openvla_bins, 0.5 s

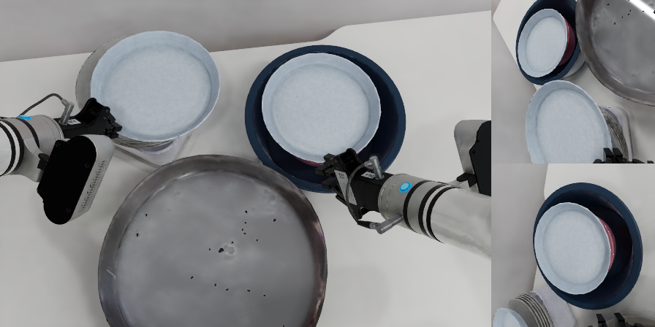R 109 17 806, -45 -15 88, 36 87 33, 15. L -177 -45 810, 35 -15 92, -44 84 30, 3. Camera 939, 0 -33 -95

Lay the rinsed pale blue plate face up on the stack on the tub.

148 118 154 129 131 136 60 113 114 141 121 121 122 0
